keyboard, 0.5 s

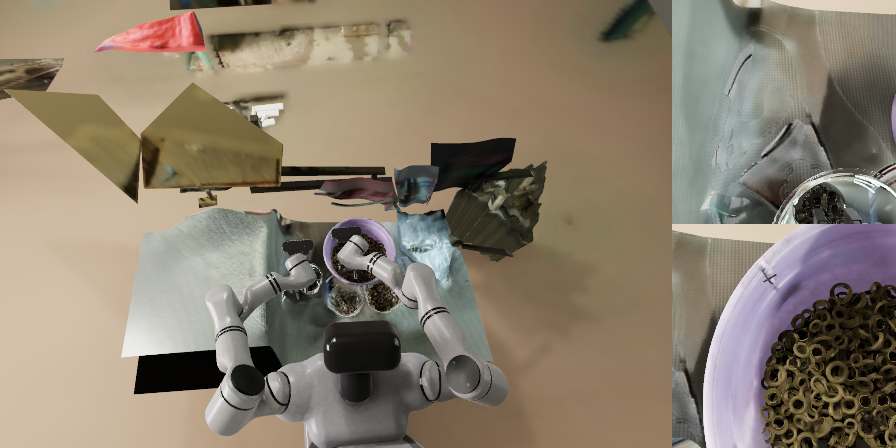R 37 1294 380, -1 99 11, 99 -1 11, 27. L -116 1268 339, -1 98 18, 100 0 7, 20. Camera 1360, -1 92 40, 100 1 0

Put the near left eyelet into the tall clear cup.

R> f8 w2 x5 L> r55 s11
